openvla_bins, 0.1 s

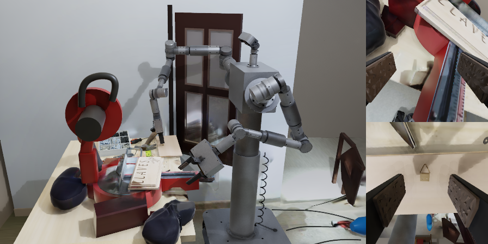R -129 107 2020, 17 91 37, -11 -35 93, 52. L 11 230 1452, -77 62 15, -40 -65 64, 78. Camera 847, 0 -94 -34

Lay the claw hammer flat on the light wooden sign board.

127 124 126 128 128 128 170 128 128 128 128 128 128 255
